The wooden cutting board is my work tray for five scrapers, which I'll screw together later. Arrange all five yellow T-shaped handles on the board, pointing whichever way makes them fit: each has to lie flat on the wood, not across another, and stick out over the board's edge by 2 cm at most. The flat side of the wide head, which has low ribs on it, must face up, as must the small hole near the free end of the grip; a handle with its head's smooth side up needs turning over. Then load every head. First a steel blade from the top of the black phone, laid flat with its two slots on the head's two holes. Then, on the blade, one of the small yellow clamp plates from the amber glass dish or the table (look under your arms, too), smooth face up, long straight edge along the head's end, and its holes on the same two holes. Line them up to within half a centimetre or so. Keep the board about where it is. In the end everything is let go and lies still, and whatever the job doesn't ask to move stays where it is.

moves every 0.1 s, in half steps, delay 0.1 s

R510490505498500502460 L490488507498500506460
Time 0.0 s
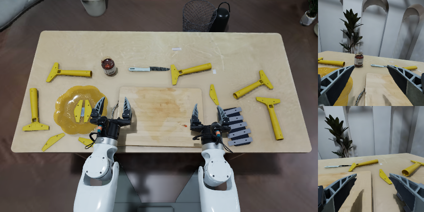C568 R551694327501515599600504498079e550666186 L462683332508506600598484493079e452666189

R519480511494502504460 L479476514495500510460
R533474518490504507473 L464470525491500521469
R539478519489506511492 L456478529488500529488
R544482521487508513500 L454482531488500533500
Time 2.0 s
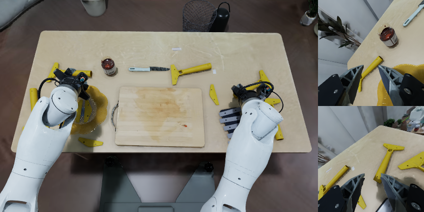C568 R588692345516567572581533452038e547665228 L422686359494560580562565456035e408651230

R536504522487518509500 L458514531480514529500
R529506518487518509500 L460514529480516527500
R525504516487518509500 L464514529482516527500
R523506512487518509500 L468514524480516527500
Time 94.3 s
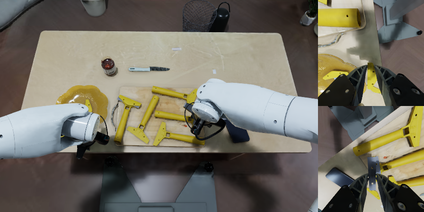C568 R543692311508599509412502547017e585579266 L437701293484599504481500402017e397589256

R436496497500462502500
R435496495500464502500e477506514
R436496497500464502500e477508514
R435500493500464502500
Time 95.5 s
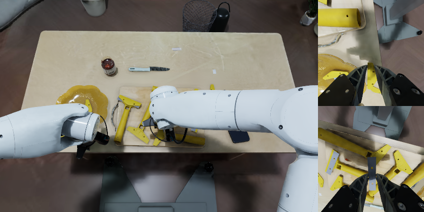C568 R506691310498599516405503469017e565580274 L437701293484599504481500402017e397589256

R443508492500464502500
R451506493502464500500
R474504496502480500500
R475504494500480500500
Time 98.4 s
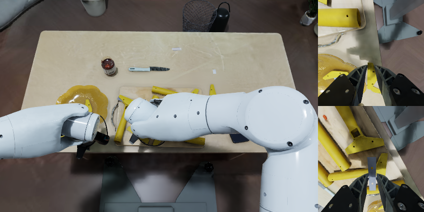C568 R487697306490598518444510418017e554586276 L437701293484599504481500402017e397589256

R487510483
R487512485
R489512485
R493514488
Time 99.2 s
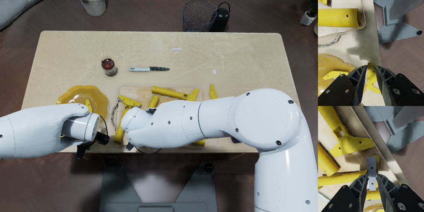C568 R484702301490598518444509418017e552589277 L437701293484599504481500402017e397589256

R500502502502498500509
R500500502500500500505
hold
hold
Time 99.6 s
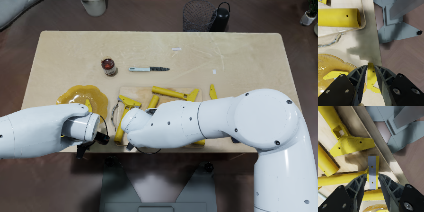C568 R484702302490598518445510417027e552589277 L437701293484599504481500402017e397589256

hold
R500490500
R500480500
R500458502
R500442504
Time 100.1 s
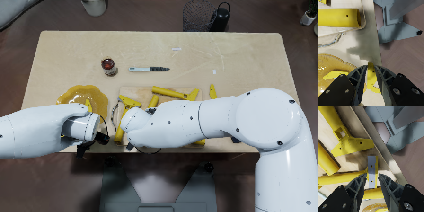C568 R484700301490598517445509417027e552588277 L437701293484599504481500402017e397589256

R498460506
R498484506
hold
R500496502
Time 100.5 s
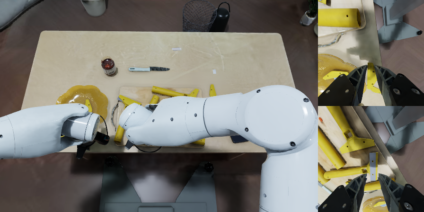C568 R484694301490598518445509417027e553584276 L437701293484599504481500402017e397589256

R500496502
hold
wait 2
R514492505500506500500 L502494500502492498500
R531484508498510502500 L506486502502486498500
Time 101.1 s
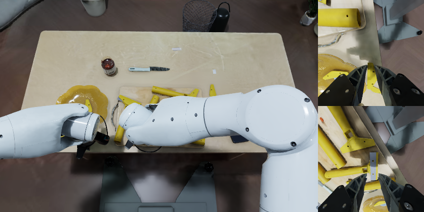C568 R485693301490598518444509418027e554583276 L437701293484599503482500402017e396589256

R545484513498520504500 L514482505504476496500
R551490510496528504500 L519480507506468494500
R555496510494532502500 L520484505505464492500
R555498512494532504500 L522486504505462492500
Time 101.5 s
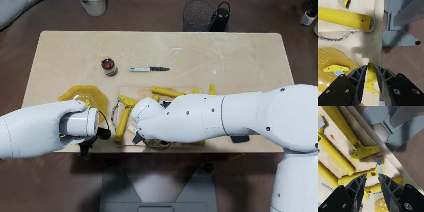C568 R494691303490598517431506427027e562581275 L440697293486599503502503400017e395590254

R555498514494532504500 L524490504504462494500
R555500512494532502500 L524490504504464494500
R553502514496532502500 L517486511506464498500
R555502512496534502500e545510489 L519486511506464498500e521468519
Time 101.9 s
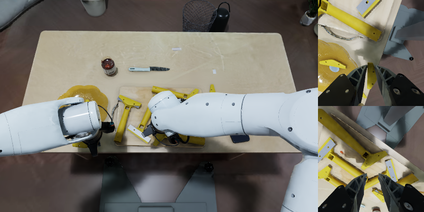C568 R504690306491598515416501445027e570581273 L445695293491600502531505405017e397587256

R557502512494534502500e547512487 L521490509504464496500e517482515
R551504508494532504500 L523492508504464496500
R551506512496534504500 L523492508502464496500
R555508510494534502500 L525494506502464494500
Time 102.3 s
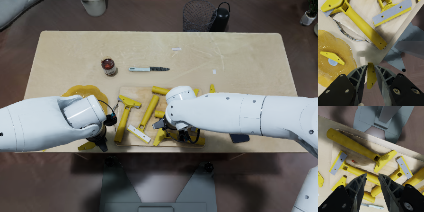C568 R515690309492599514406497467027e579582270 L450693295494600502556505417017e400584258

R557508510494534502500 L525496508502462494500e521476517
R557506512496534502500 L526496506502462494500e530464522
R557508512496534500500 L519492513502464498500
R557508512496534500500 L519494511502464498500
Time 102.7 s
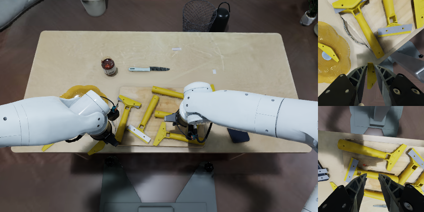C568 R526691311493599512401494491027e585583267 L455692295499600501577502437017e403581261

R557508512496534502500 L521498509502464496500
R557508512494534502500 L521498507500464496500
R557510512494534500500 L519500507500462496500
R557510512496534500500e529520484 L519500507500462496500
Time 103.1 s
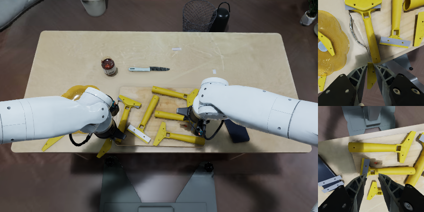C568 R537692313494599510401493516027e591584264 L460692296502600501592499461017e405580263

R557512510496534500500e529522484 L518500505498464494500
R553512510496534502500 L519500507498464494500
R551510512496534500500 L516502505498462496500
R555510512496534500500 L514502505498462496500
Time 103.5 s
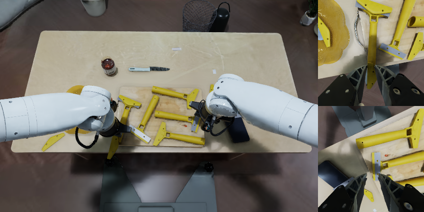C568 R548693315496600508408493539027e596587261 L464692297506600500599494488017e406580264

R555512512496534500500 L514502503498464496500
R557512512496534500500 L512502503498464496500e486530495
R557514510496534500500 L512504503496462494500e479540491
R557516510496536498500 L514506501495460492500
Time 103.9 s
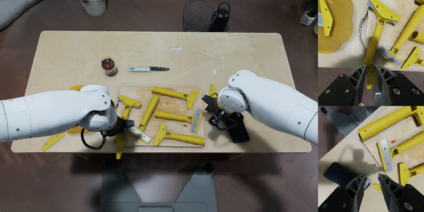C568 R559695318497600506420494560027e598589259 L466692298508600500598492515017e405583264

R553516510496534498500 L510506501496462494500
R549514509496534500500e511522491 L508504501494462494500e473560484
R545514509498534500500e511522491 L508504501494462494500e466582476
R537514507498534500500 L512506499493460492500
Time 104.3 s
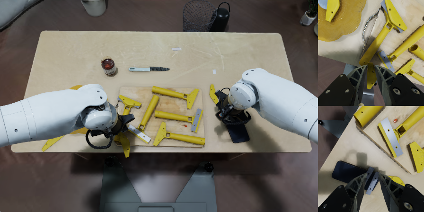C568 R569697320498600504438496578027e600592257 L468693298512599500590489542017e401592262

R520508503498520498500 L508506497496478494500
R518508503498520498500 L506506496494478496500
R518510503496528500500 L504504500494468496500e489552483
R516508503498520500500 L506506498496478496500
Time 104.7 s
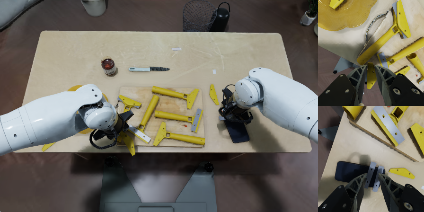C568 R574699321499600503453497588027e601594257 L470693298515599500579488560017e398602258

R512508503498518498500 L504508498494478496500
R512510501498524498500 L502504500494472496500
R510508501498520498500 L502504498496476496500
R510508501498520498500 L502506496494478496500
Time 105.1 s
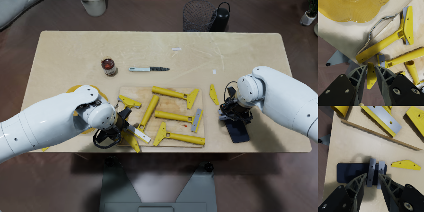C568 R576700321500600501467499595027e600595257 L470694298518598499566489574017e397609256

R510510503498524498500 L504506498494474496500e497540482
R510512501498518500500 L502508500494476496500
R506512500498512500500 L502508496494484496500
R504508500500506498500 L500504498498492498500
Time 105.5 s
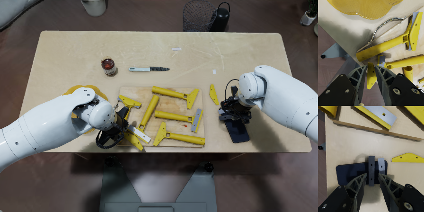C568 R578701322500600500481500598027e600597258 L471695298520598499554490584017e396615253

R502504500 Le500512494
R500504500 Le500510496
hold
hold
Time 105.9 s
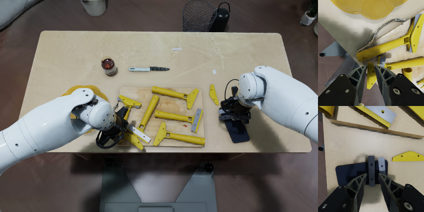C568 R578702322500600500482500598027e599597258 L471695298521598499552490585017e396617252

hold
hold
hold
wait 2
R502504498 L502502506
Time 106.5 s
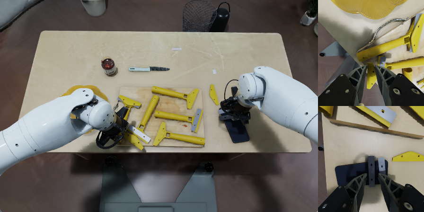C568 R578702322501600500482500598027e599597258 L471695298521598499552490585017e396617252

R502508498 L507504510
R502510498 L507504514
R502506500 L505502510e510528497
R500506500 L503502510e510534495
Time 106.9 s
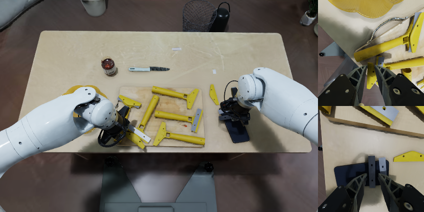C568 R578704321501600500482500598027e599598258 L472696300520598499552490585017e398618253

R500508500 L509506507
R500510498 L509508509498498498500
R500506498 L505504508
R500506500 L505504508e510522499
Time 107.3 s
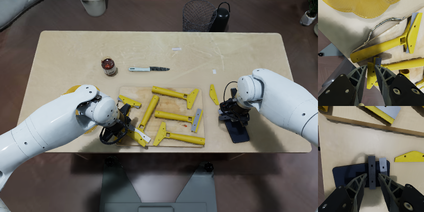C568 R578705321501600500482500598027e599599259 L473697301521598498551491585017e399622253

R500508500 L507504512e514526499
R500508500 L511508509
R500504500 L505504508
R500504500 L505504508
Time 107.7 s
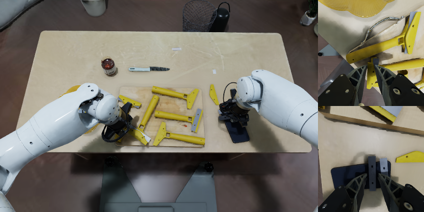C568 R579706321501600500482500598027e599599259 L474698303521598498551491585017e401626254

R500504500 L505506510500498500500
R500506498 L507508512e514520503
L503506510e510518499
L504508504
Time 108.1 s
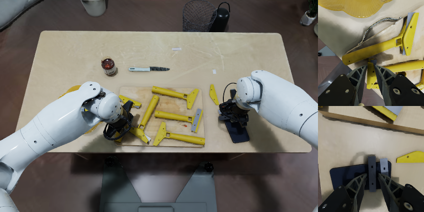C568 R579707321501600500482500598027e598600259 L475699305521598499550491586017e403627254

R500502500 L502512504
L502510504
L502510502
R500502500 L500512500
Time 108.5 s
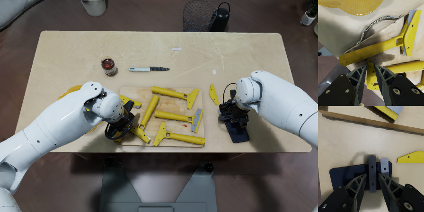C568 R579708321501600500482500598027e598600259 L476700306521598499550490586017e404629254

R500504500 L500510498
R500504500 L498506498e504512496
R500504500 Le504512496
hold
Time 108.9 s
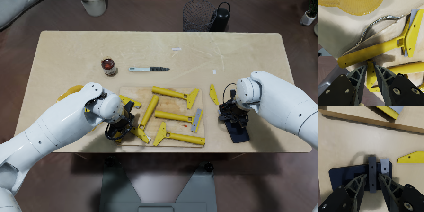C568 R579708321501600500482500598027e598600259 L475701306521598499550491586017e404630254

R498504500
hold
R500504500
R500504500
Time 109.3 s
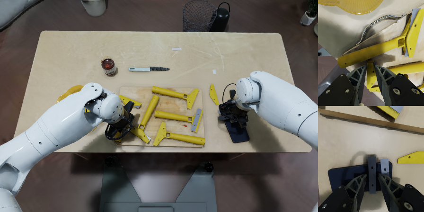C568 R579708321501600500482500598027e598600259 L475701306521598498550491586017e404631254

R500500500
hold
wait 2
R502500494
R501502490
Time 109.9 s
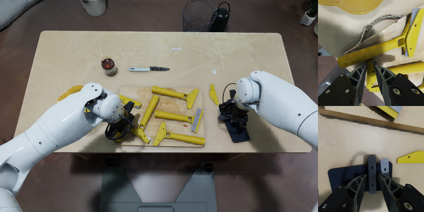C568 R579708321501600500482500598027e598600259 L476701306521598498550491586017e405631254

R501502492500500500495 L500500500500500500514
R502502494500500500495 L500500500500500500510
R502502496500500500491 L500500500500500500506
R502502498500500500491
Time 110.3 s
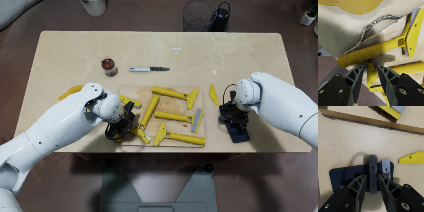C568 R579708320500600500482500598021e599600259 L476701306521598498550491586027e405631254

R502502498500500498491
R502502498500500498492
R502502498500500500495
R502502498500500500495
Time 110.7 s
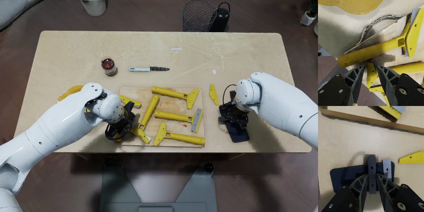C568 R579708320501600501482500598017e599600259 L476701306521598498550491586027e405631254

R502494498500500500506 L500490500
R502486498 L500480500
R502458500 L500458502
R500436502 L498444502
